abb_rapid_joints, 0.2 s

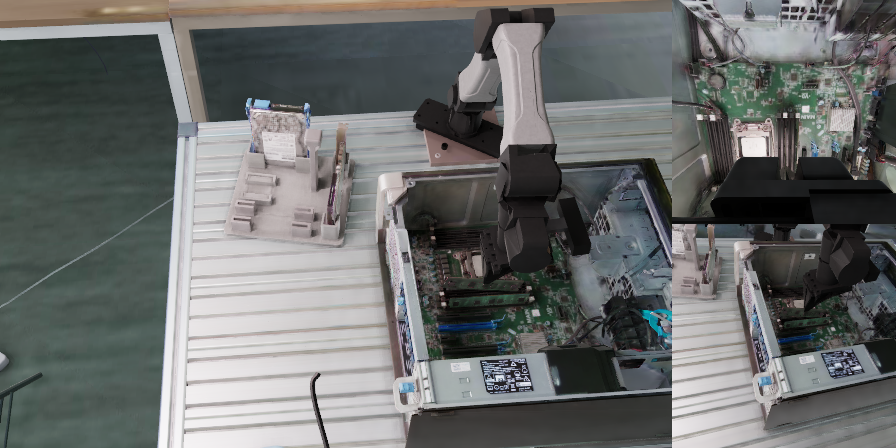R joints 32 116 92 -65 -9 -93, 342 189 81, -6 14 -99, 82 57 3, 0. Camera 1035 308 1119, -51 -30 -80, -50 86 0
MoveAbsJ [31.6,115.5,91.8,-65.0,-8.5,-93.0], vmax, fine, tool0;
g_MoveTo 0.2;

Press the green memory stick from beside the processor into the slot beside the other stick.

MoveAbsJ [32.6,115.9,92.3,-65.4,-8.5,-92.4], vmax, fine, tool0;
g_MoveTo 0.0;
